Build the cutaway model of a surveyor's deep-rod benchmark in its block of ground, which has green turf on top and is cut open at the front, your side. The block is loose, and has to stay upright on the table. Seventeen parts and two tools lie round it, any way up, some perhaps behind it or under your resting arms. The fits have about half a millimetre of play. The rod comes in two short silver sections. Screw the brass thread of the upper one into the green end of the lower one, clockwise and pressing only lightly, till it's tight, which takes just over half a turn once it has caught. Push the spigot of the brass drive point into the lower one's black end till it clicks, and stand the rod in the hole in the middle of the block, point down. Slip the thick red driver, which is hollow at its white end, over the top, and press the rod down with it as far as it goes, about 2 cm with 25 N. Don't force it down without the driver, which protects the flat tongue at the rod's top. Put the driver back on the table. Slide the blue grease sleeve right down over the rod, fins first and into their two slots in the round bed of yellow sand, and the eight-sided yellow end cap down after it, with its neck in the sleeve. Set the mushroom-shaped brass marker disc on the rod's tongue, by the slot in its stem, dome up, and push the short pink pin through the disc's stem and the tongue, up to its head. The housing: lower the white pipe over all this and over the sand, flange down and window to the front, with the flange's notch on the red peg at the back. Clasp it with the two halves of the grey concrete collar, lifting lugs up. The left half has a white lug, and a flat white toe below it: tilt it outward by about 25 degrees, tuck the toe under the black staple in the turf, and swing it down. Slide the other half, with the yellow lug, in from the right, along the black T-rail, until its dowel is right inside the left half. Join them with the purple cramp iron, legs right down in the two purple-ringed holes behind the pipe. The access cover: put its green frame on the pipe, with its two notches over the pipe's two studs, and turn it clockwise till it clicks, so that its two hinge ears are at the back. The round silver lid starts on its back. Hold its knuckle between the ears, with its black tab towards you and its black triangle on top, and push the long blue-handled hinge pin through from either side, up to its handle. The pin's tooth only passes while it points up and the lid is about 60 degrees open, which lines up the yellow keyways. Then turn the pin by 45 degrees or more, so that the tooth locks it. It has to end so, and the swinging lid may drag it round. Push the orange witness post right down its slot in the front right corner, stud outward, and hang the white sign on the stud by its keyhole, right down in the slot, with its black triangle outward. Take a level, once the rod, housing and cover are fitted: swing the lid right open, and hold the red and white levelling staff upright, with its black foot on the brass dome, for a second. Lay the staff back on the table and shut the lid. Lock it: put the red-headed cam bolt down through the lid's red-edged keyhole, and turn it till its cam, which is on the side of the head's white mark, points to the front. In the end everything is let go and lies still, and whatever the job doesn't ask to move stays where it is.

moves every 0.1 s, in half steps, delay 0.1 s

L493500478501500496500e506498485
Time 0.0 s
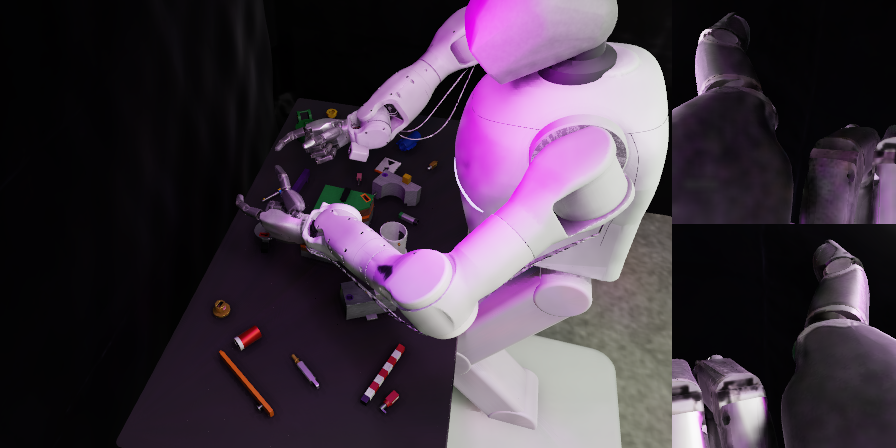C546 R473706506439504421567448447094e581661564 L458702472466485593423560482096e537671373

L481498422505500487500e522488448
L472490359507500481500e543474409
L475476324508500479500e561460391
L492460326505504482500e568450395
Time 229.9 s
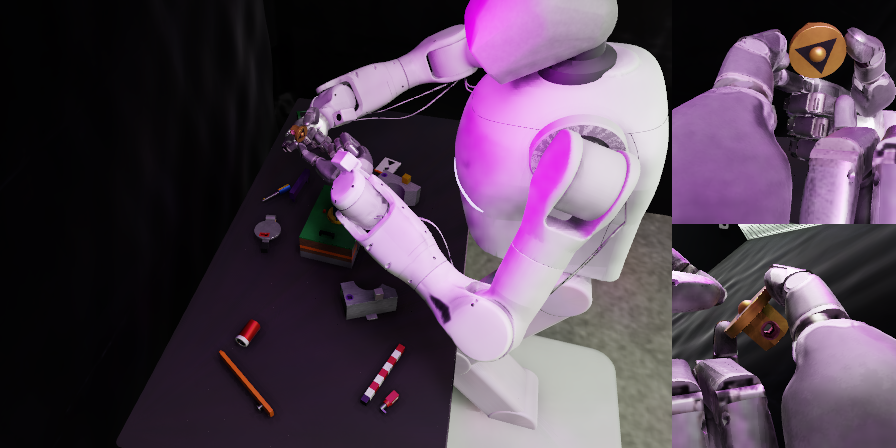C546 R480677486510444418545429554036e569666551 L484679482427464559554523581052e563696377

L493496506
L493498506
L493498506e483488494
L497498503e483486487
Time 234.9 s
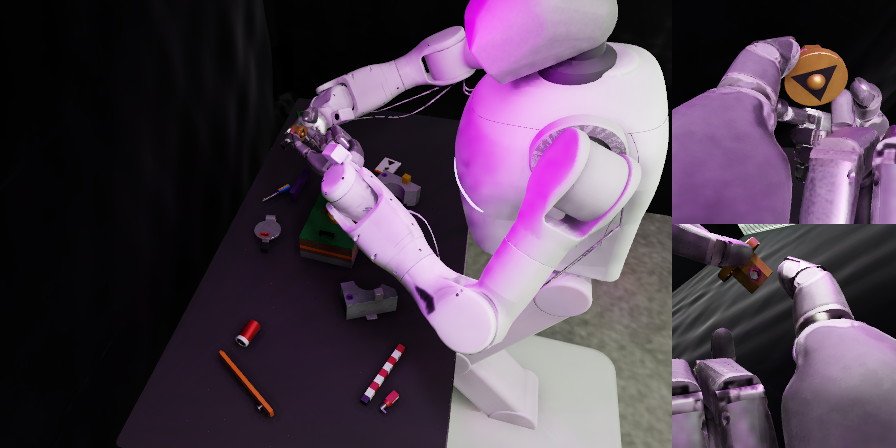C546 R478684497509444418546429553052e567666549 L480677485428463558554523581036e556693377

R500510511
R499508508501500498500
R499506508e497490503
R500506506e497490503
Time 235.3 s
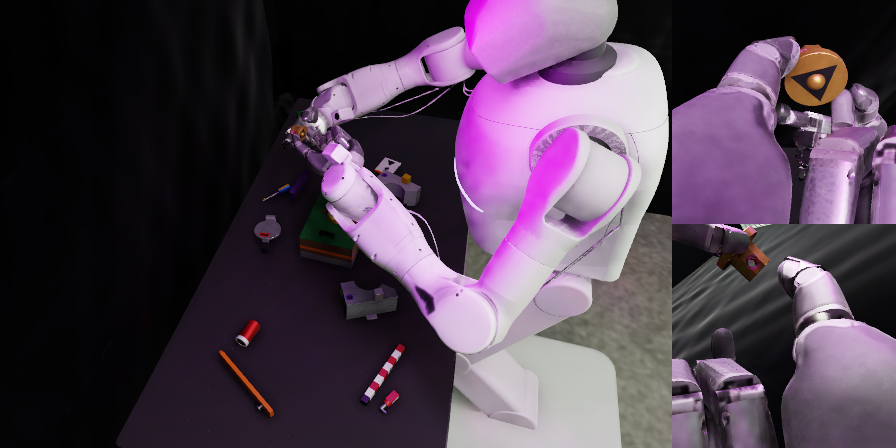C546 R478686499508444417545428553052e567667549 L480677485428463558554523581036e556693377

R500504506502502501500
R500506504
R500506506
R500506504
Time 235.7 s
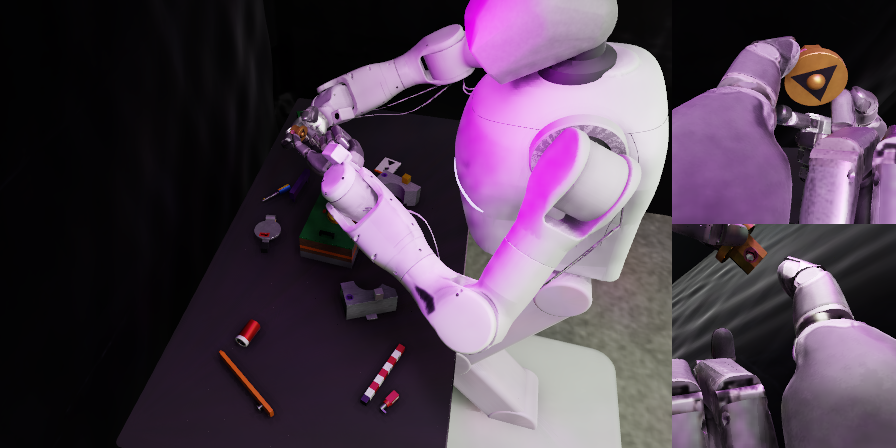C546 R478687500507445417546428552052e567666549 L480677485428463558554523581036e556693377

R500506504501500498500
R500504504
R500504506
R500506506
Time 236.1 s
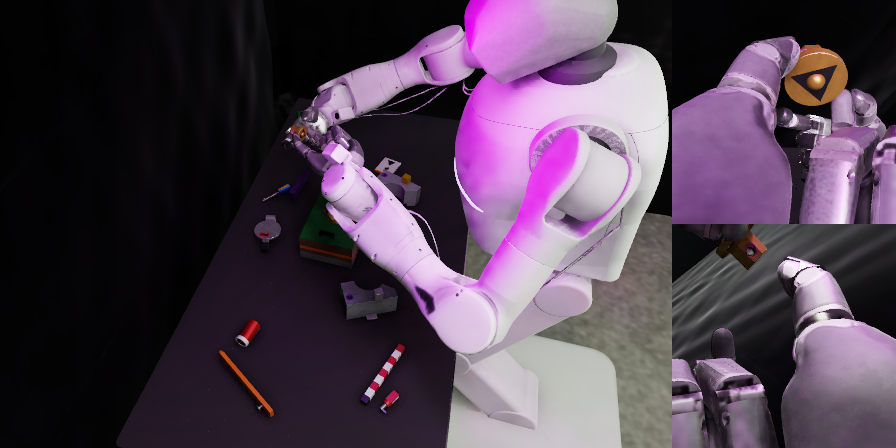C546 R478688502506445417546427551052e567666549 L480677485428463558554523581036e556693377

R500506504501502498500
R500504504
R500506506
R501504503
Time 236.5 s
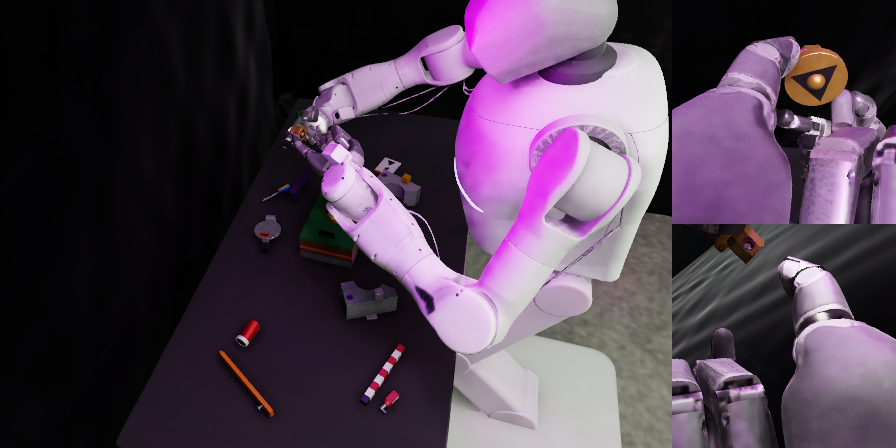C546 R477688503505445416546427551052e567666549 L480677485428463558554523581036e556693377

hold
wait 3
R507510498503498499500e505502504
R523528491508498495500e520508516
R545548483514496490500e541514533
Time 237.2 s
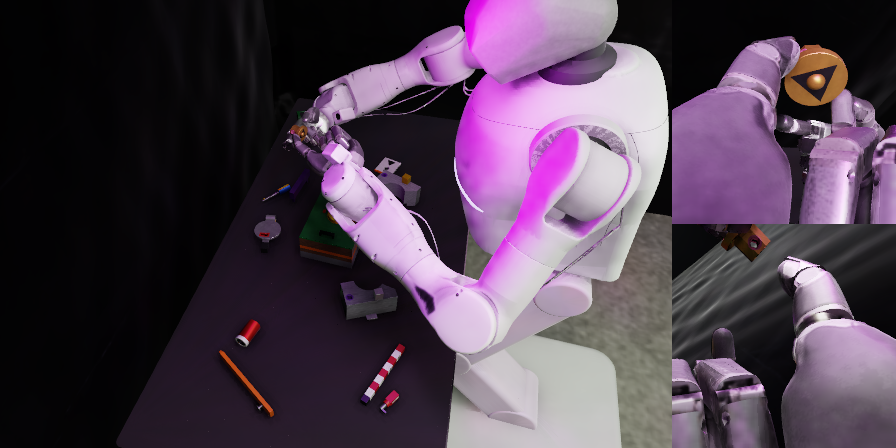C546 R479691502505447416545425550052e568667550 L480677485428463558554523581036e556693377

R562560483521496491500e555518540
R574562481527496495500e566516545
R579554485532496501500e572510547
R575542488532498506500e572502542
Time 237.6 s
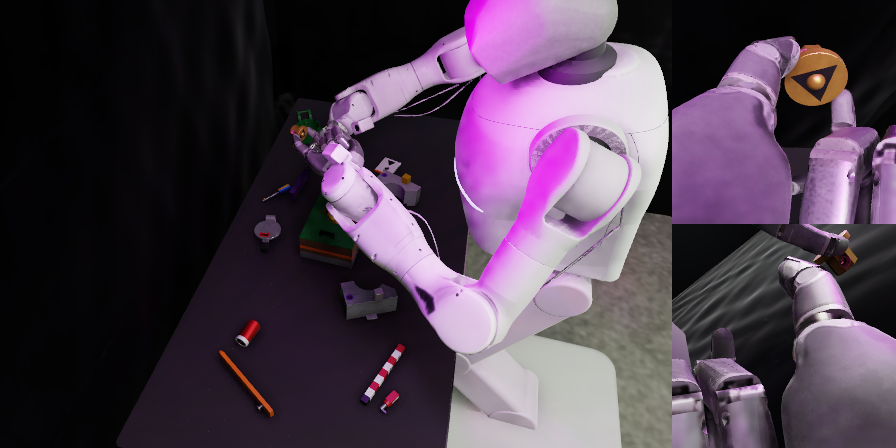C546 R493703498506462408539416537052e580670558 L480677485428463558554523581036e556693377

R565528493529498507500e565498538
R550516498524498509500e551496528
R530508501517500506500e532496517
R510504502506502502500e512498507
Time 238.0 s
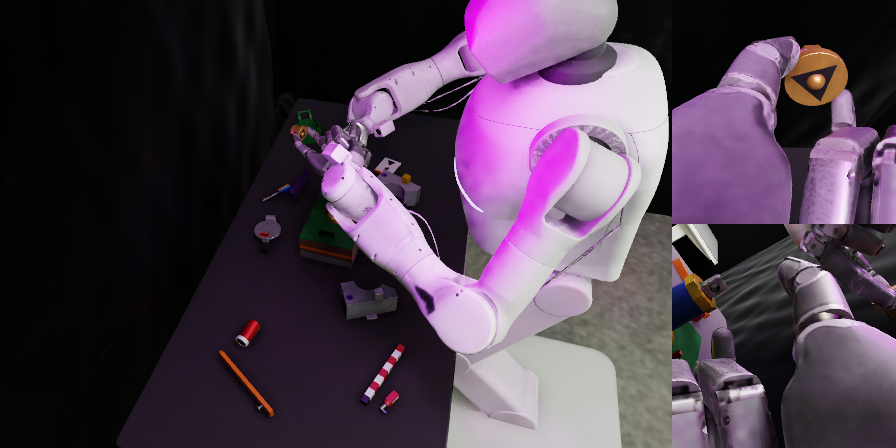C546 R506708496510483402544412520052e592670565 L480677485428463558554523581036e556693377

hold
hold
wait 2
Le498498499
L499498502497500503490e496498500
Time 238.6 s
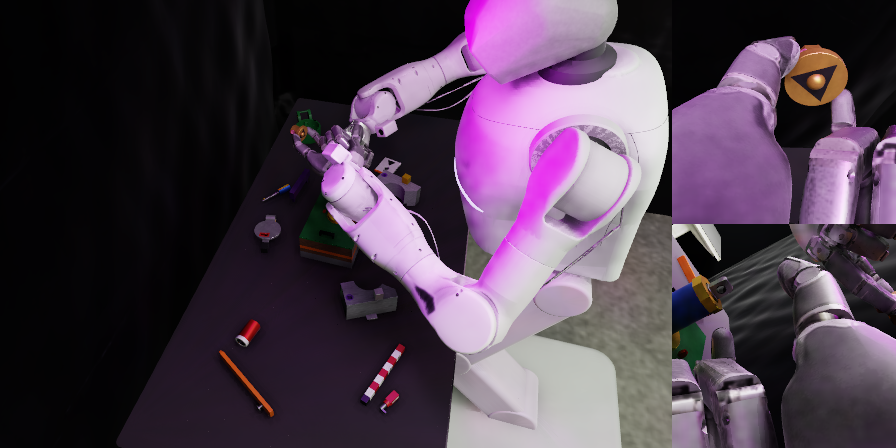C546 R507709496509483402544412519052e593669566 L480677485428463559554523581036e556693377

L496496505495500509490e493496502
L497494507493498512490e490496503
L496492509490496515490e488494504
L495490513488496521490e485492505
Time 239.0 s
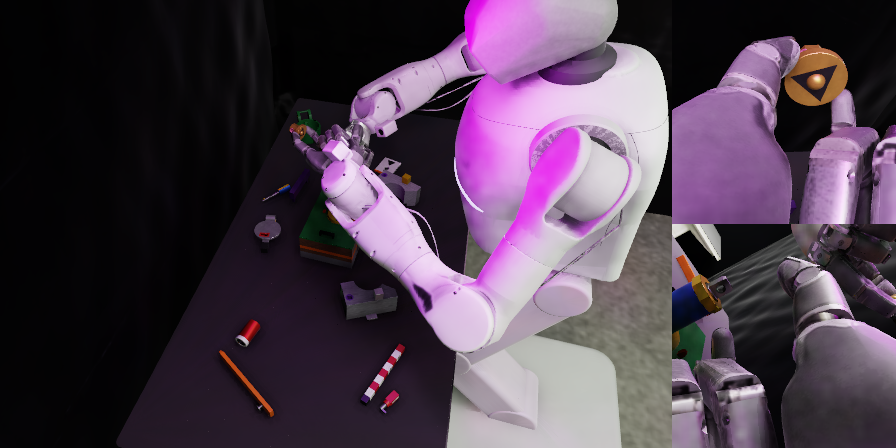C546 R507709496509483402544412519052e593669566 L479677486430461559551530580036e555692378

L492486514486496525490e481490504
L492482514485496528490e479488505
L492478514483496532490e479486505
L494476517482494536490e476484506
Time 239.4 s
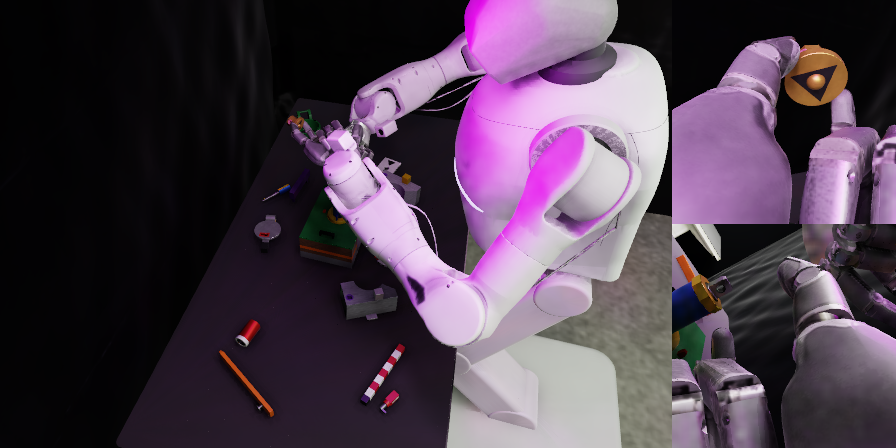C546 R506709496509483402544412519052e593669566 L478673489436454562541548578036e551690379

L494470517481494540490e474482505
L494466517482494542490e474480505
L495460519482492547490e472478506
L498456521481492550490e472476506
